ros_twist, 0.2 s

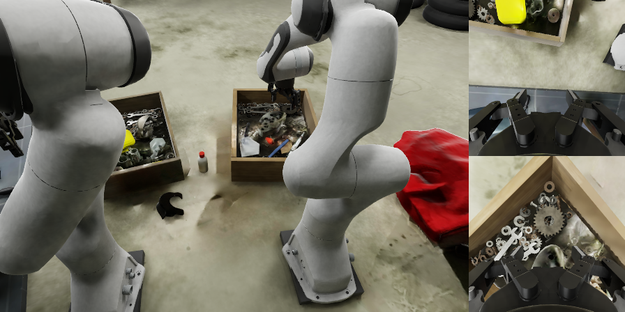R 593 -347 114, 10 -9 -99, -78 -63 -2, 85. L 292 503 273, 0 0 -100, -94 -34 -1, 70. Camera -356 -4 794, 70 -10 -71, -14 -99 0

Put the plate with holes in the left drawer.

right_twist: {linear: {x: 0.000, y: 0.001, z: -0.029}, angular: {x: 0.00, y: 0.00, z: 0.00}}
right_gripper: {position: 0.085}
left_twist: {linear: {x: 0.000, y: 0.000, z: 0.000}, angular: {x: 0.00, y: 0.00, z: 0.00}}
left_gripper: {position: 0.070}
